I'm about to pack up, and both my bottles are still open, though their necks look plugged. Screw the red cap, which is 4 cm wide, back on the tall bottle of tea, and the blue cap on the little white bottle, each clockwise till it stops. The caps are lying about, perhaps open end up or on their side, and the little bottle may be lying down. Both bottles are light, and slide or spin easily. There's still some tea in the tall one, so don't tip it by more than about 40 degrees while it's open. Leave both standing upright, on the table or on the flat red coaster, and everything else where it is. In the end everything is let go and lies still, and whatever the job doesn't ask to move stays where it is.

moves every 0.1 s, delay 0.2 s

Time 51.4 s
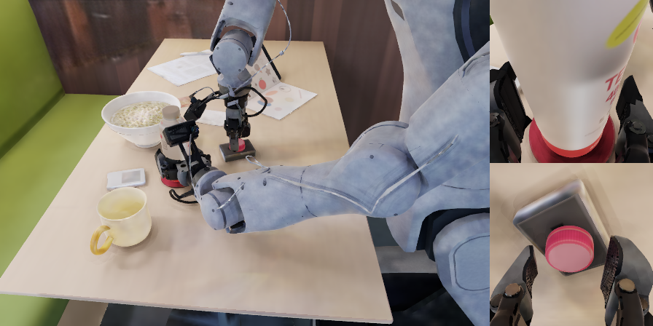C537 R495639460501600501517499599044e527513495 L457631440444511582583500556067e548577354

R500500501500500500461 L500500500500500500460
R500500501500500500461 L500500500500500500460
R500500501500500500461
R500494501
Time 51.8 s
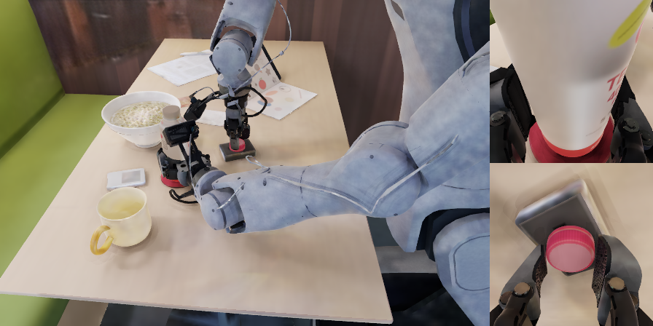C537 R495639459501600501517499599040e527512495 L457631440444511582583500556067e548577354

R500487500
R496480502500496500490
R492476503500492500490
R485478505500487501490
R481481505500483501490
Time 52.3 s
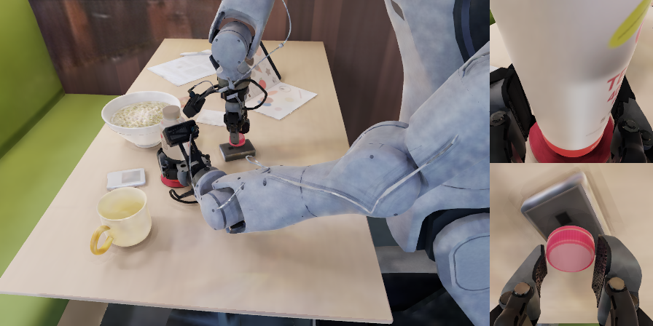C537 R493631460501600500508500600040e527507494 L457631440444511582583500556067e548577354

R479483506501483500490
R478483505501482501490e499492494
R478483504501482501490e500493496
R479482500500483501490
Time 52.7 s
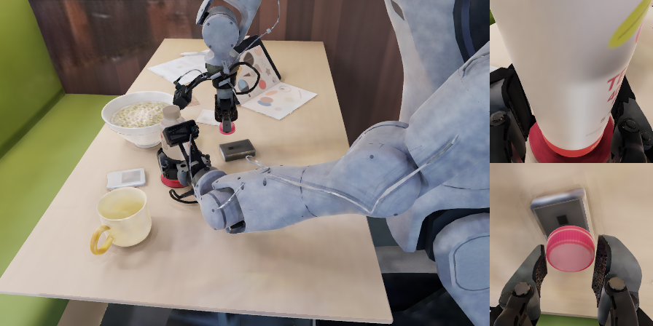C537 R486626462501600501484499599040e527502492 L457631440444511582583500556067e548577354

R478481498500482501490
R479481498500481501490
R480481498501481501490
R481481496501482501490
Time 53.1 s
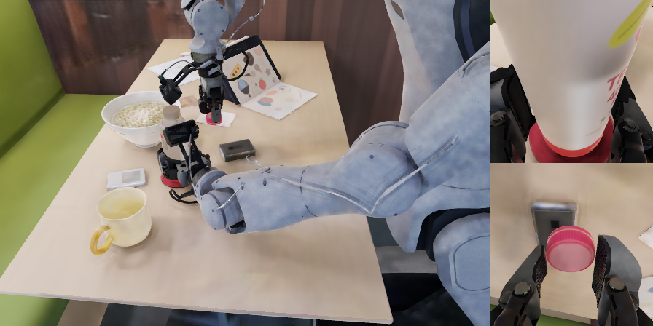C537 R479618461501600500458501591040e526499489 L457631440444511582583500556067e548577354

R482480493501482501490e499497494
R483480492500482501490e499498496
R484481487499482500490
R484481488500482500490 Le497500495
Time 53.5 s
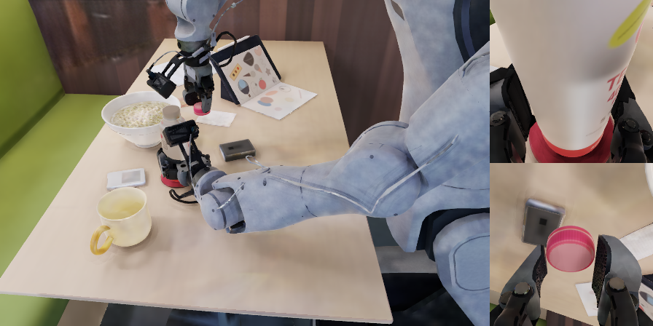C537 R472610458501600501432500574040e526497485 L457631440444511582583500556067e548577354

R484480485500481501490 Le497499495
R486480485500482501490 L501502499
R488481484500482501490
R489482483500481501490e498499494
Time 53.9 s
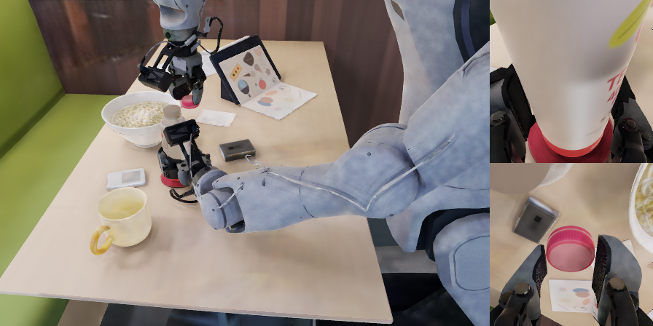C537 R467603454501600501417501555040e525496482 L457631440445511582583501556067e547577353

R490483481500482501490e498500494
R492486481499484501490
R495490487500489500490
R497492490500492500490
